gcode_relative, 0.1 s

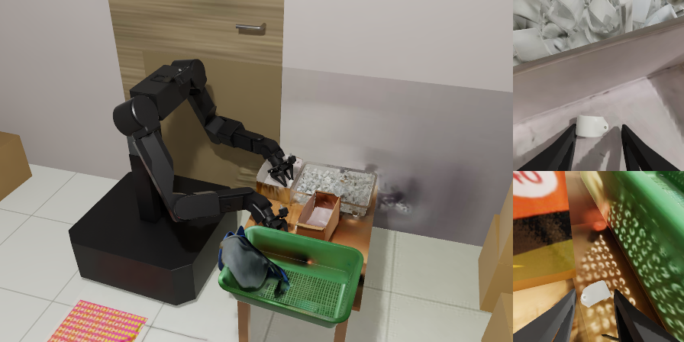R 553 -175 16, 73 -37 -57, -35 -92 14, 39. L 458 197 16, 59 -22 -78, -34 -94 1, 44. Camera 911 -1466 1249, -28 78 -56, 94 34 0

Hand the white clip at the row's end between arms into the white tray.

T1 G91 G1 X0.0 Y0.0 Z0.0 A0.0 B0.0 C0.0 S39.3
T2 G91 G1 X0.0 Y0.0 Z0.0 A0.0 B0.0 C0.0 S45.1
